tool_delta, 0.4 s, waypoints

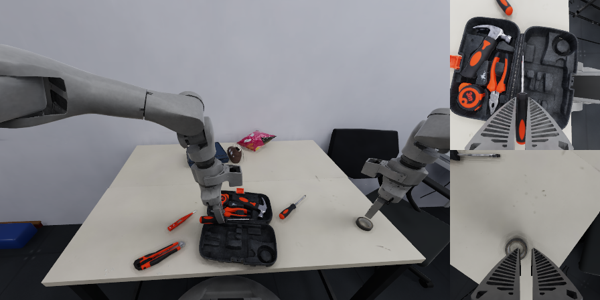R 549 562 450, -3 100 5, 78 -1 63, 22. L -12 534 409, 17 99 0, 6 -1 -100, 18. Base. Camera 615, 0 53 85, 100 0 0

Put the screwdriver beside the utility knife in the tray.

R500500500500500500501 L512503507499500507492 B500500500
